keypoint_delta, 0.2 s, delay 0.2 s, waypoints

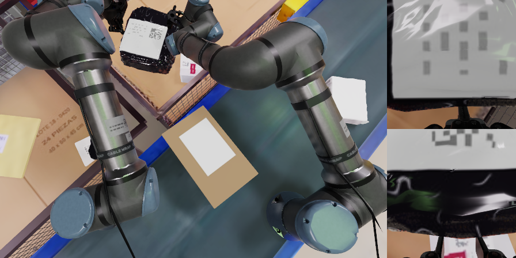R -90 878 701, -32 94 7, 21 1 98, 40. L -385 852 765, 13 99 -3, -20 0 -98, 0. Camera 1147, -2 96 28, 100 2 0

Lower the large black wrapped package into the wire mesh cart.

R485516506499500505496499496 L496526507506500503504500494
